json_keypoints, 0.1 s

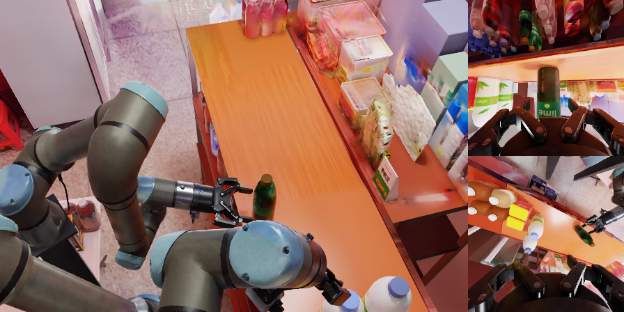R 381 -365 805, 49 2 -87, 0 100 2, 88. L 499 -57 470, 75 -62 -22, 64 77 0, 87. Camera 79 -512 1539, 37 47 -80, 79 -62 0
{"right": {"points": [322.8, -366.6, 909.8, 381.6, -418.5, 804.2, 381.1, -311.0, 805.8]}, "left": {"points": [409.4, 17.8, 496.0, 533.6, -15.8, 469.5, 465.1, -98.3, 469.5]}}

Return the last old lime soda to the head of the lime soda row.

{"left": {"points": [435.2, -3.8, 519.0, 559.6, -37.4, 493.0, 491.0, -120.0, 493.1]}}
